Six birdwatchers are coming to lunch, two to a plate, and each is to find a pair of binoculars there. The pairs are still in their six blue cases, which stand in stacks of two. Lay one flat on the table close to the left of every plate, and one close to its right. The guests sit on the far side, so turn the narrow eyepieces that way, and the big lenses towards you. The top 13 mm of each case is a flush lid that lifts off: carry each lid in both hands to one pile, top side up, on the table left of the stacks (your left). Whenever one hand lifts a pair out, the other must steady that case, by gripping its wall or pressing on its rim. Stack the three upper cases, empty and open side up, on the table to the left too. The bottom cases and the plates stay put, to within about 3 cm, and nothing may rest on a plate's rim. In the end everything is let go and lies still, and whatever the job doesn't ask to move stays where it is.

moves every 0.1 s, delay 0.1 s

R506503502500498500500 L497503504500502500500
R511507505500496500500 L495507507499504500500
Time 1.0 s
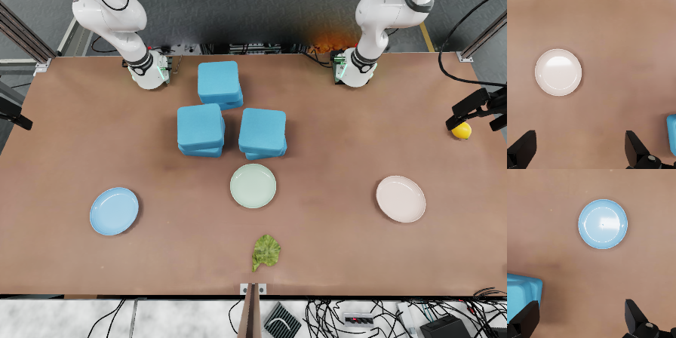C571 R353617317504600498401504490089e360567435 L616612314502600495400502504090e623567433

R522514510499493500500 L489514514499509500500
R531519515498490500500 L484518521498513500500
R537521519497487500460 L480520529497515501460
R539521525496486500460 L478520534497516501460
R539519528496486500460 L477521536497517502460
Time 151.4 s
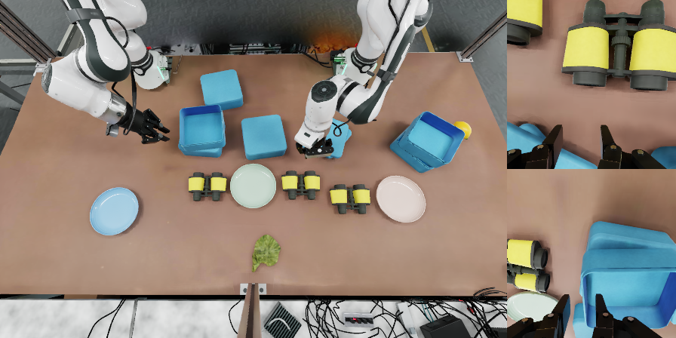C571 R413687351547588505488501599030e364564449 L556716342512598486401511494042e602574423

R502502497 L461479522498499501500
R502502497 L460479520
R501501497 L459479519498499501500
R501501497 L458479519
R500500498 L458480519498499501500
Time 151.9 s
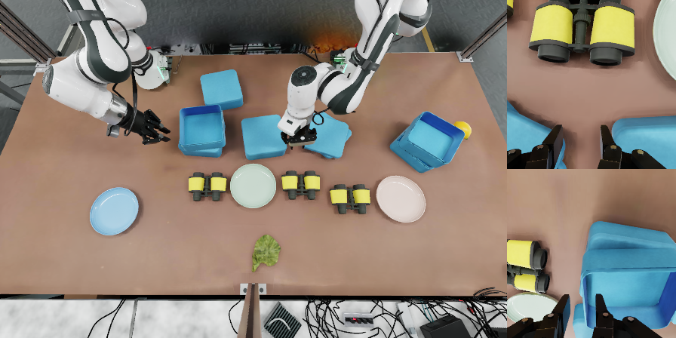C571 R413688351546588505489500599030e364564448 L540712351510598485401510493042e599574427

L458480519
L457481519498499502500
L457482518
L457483518
L456484518499498501500
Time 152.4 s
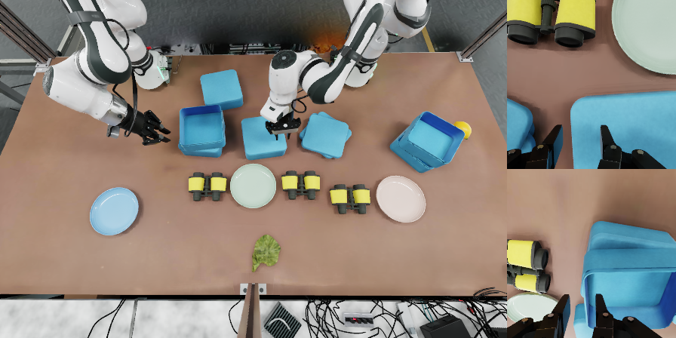C571 R414688351546588505489500599030e364564448 L525708360508598484401507493042e596574430

L454485518
L453487517
L452489517499498501500
L452490517
L452490517499498501500
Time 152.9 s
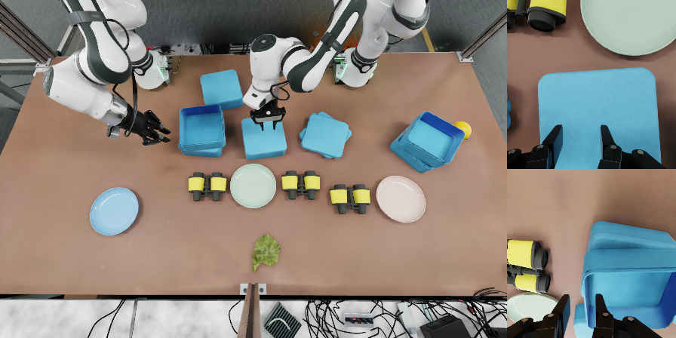C571 R414688351546588505489500599030e364564448 L510703369507598482401506491042e592575432

L452489516
L452488516499499501500
L451488516
L451488516499499501500
L451489516499499501500
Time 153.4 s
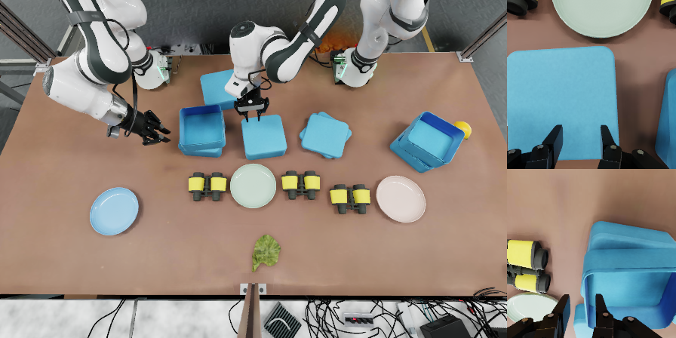C571 R414688351546588505488500599030e364564448 L494700377506598482401504491042e586578432

L451489516498498501500
L451489515
L451490515498499501500
L451491514
L451495514498499501500
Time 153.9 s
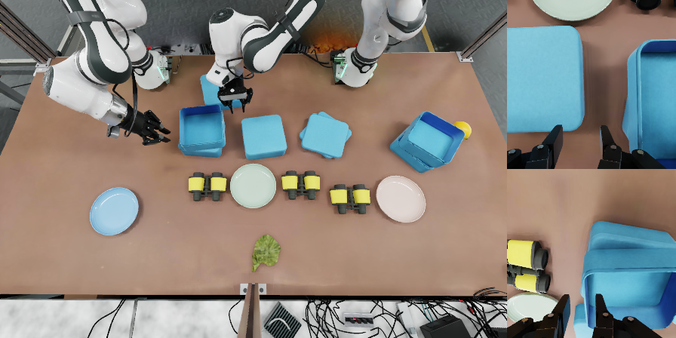C571 R414688351546588505488500599030e364564448 L478697386504598482401502489042e579582433

L451498514497499501500
L456504510497499501500
L462507506497499500500
L474512498497499500500
L483515491496500499500
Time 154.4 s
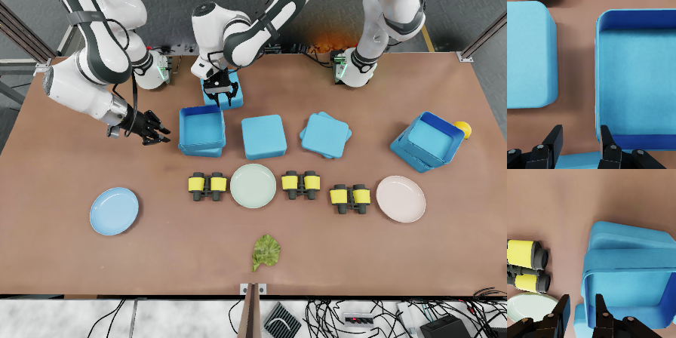C571 R414688351546588505488500599030e364564448 L464699394502598483401500488042e571589433

L490518486496500499500
L492517484496500500500
L493512485495500500500
L493509484495500501500
L493507485495501501500
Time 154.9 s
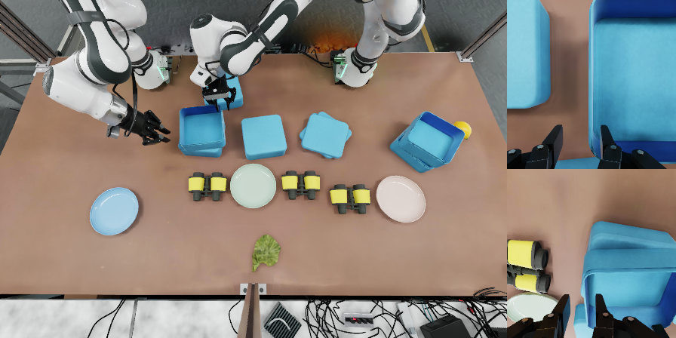C571 R414688351546588505489500599030e364564448 L462707393504599484401502488042e567594431

L492505485495501501500
L493505486495501501500
L493504486495501501500
L493504486495501501500
L493504486495501501500
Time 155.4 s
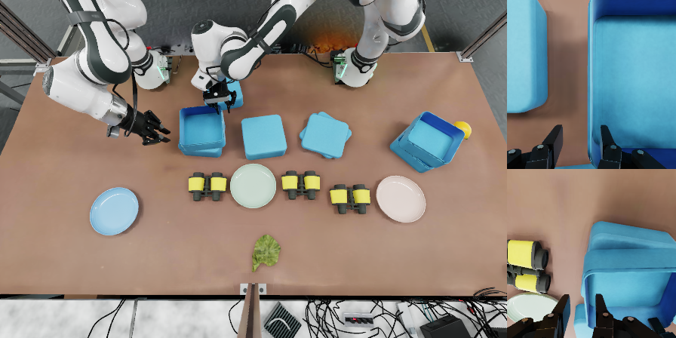C571 R414688350546588505489500599030e364564448 L462710392504599483401502488042e566595431

L493504486495501501500
L493501487495500501500
L493499487495500501500
L493497488495501501500
L493495488495501501500
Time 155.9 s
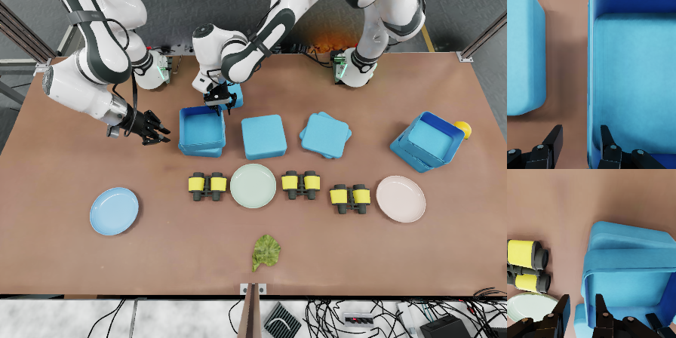C571 R414688351546588505489500599030e364564448 L462713392504599483401502487042e565596430

L493495488495501501500
L494496490496500501500
L495498494
L497500498
L498501500
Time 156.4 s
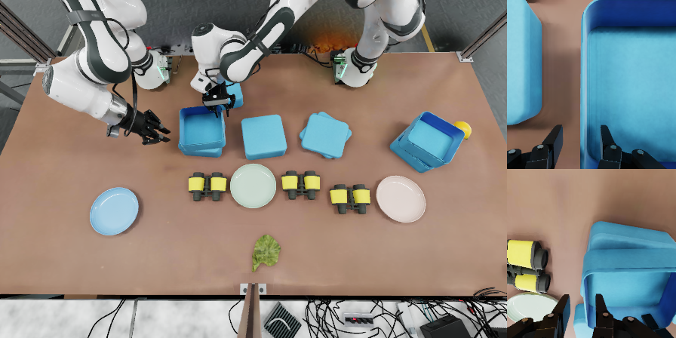C571 R413688351546588505489500599030e364564448 L461711389502598480401500488042e565597430

hold
hold
hold
hold
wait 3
L501499501501500500460
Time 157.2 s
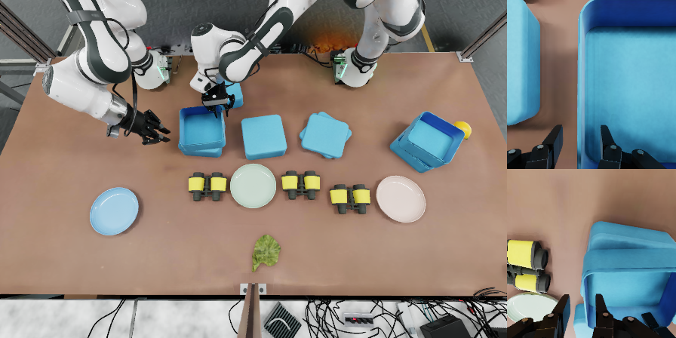C571 R413688351546588505489500599030e364564448 L460712389503598479401500488042e564597431

L501500501501500500460
L501500501501500500460
L501500500501500500475
L501498500501500500489
L501497500501500500494
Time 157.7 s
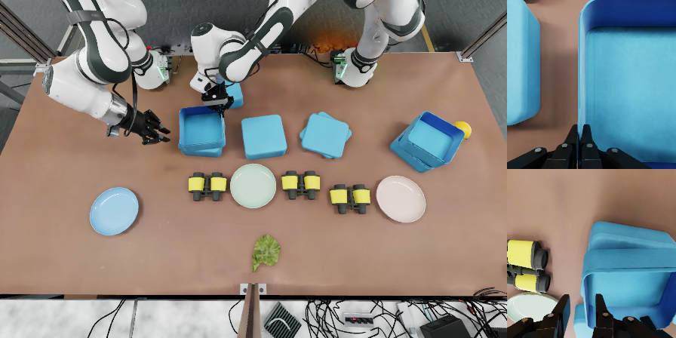C571 R413688351546588505489500599030e364564448 L460712389503598479401500488006e564597431

L502484500501500500494
L504471501501500500494
L519468500501495500494
L535469500501491499494
L544475501502489499494
L554482503502487499494
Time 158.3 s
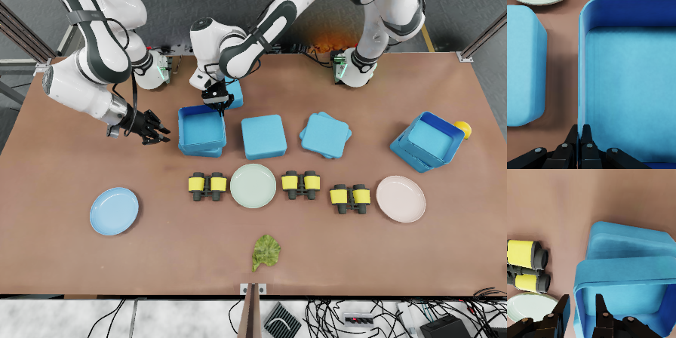C571 R413688351546588505489500599030e364564448 L462706387503597478401499483006e567594431

L559487504502485500494
L560489505503485500494
L560490506503484501494
L560489506503484501494
L558489505502484502494
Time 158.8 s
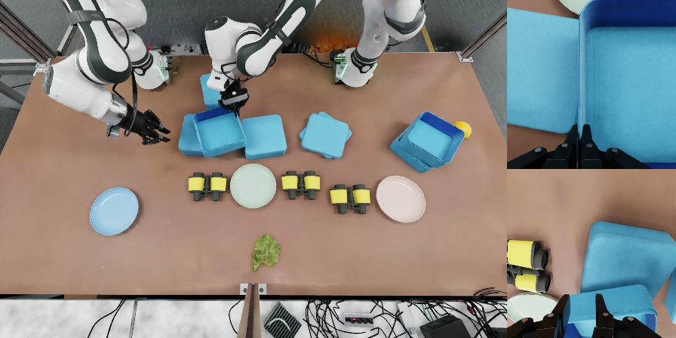C571 R413688351546588505489500599030e364564448 L480704384509597479406501467006e576585433

L558488506502484502494
L558488506502484502494
L557488507502485502494
L557489506502484503494
L558489506502484503494
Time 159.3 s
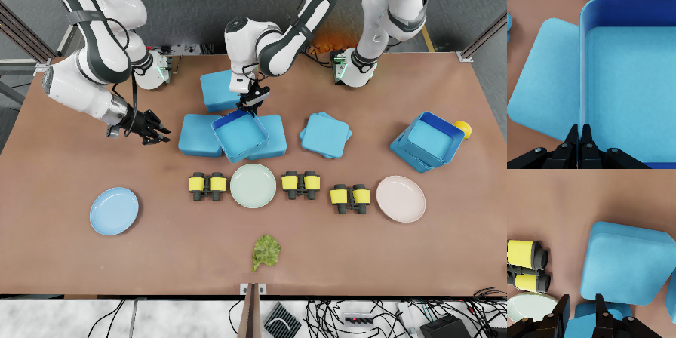C571 R413688351546588505489500599030e364564448 L498702383513597480414501450006e585577436

L557489507502484503494
L557489507502484503494
L556488507502484503494
L554489507502484503494
L555489507502484503494
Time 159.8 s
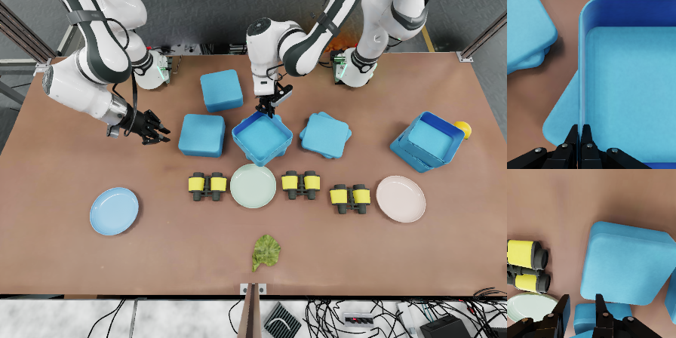C571 R413688351546588505489500599030e364564448 L517700381516597483425501434006e595571439

L555489507501484503494
L553489507501484503494
L553489508501484503494
L553489508501484503494
L552489508502484503494
